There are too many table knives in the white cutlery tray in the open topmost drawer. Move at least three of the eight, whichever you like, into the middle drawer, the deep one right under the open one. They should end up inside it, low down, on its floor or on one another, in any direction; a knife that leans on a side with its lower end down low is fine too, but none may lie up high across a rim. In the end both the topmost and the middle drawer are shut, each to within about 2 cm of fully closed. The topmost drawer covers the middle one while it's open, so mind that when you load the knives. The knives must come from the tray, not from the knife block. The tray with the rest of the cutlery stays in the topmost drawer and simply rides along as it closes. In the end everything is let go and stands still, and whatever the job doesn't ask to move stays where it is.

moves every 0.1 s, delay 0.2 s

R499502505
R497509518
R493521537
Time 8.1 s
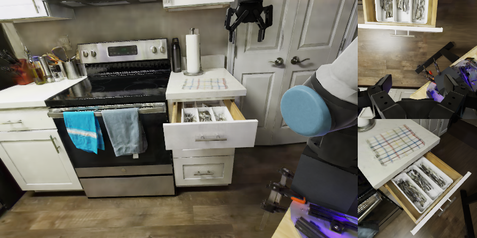C528 R556522411500600497600500502085

R491535555
R490548569501501500500
R492562577
R494576580
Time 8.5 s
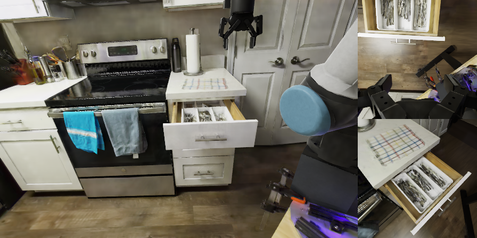C528 R553530425500600497600500502085

R498588578500501500500
R502597572
R506602562500502500500
R509603550
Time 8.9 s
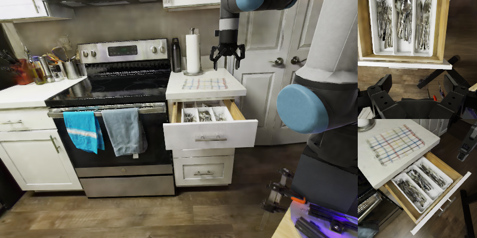C528 R551556454500600499600500500085

R511599538
R512591527500501499500
R512578517
R510560509
